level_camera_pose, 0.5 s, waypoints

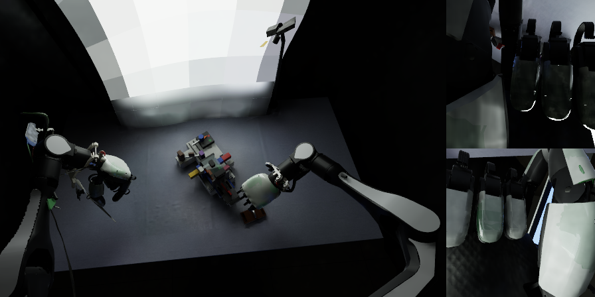R 128 837 218, 26 78 -57, 92 -1 40, 4, tips 51 88 62, 56 60 67, 21 75 0, 32 74 -16, 44 72 -32. L -352 759 200, 14 51 -85, 64 60 47, 24, tips 37 -97 67, 39 -52 73, 15 -76 5, 31 -74 -7, 46 -73 -20. Camera 953, 0 89 45, 100 0 0
R532709305526578443592499540004t500500500i500500500m500500500r500500500l500500500 L412690300514551415564560547024t500500500i500500500m500500500r500500500l500500500

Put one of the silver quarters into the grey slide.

R512699312523589460586501551000 L412690300514551415564561547030t500501500i500499500
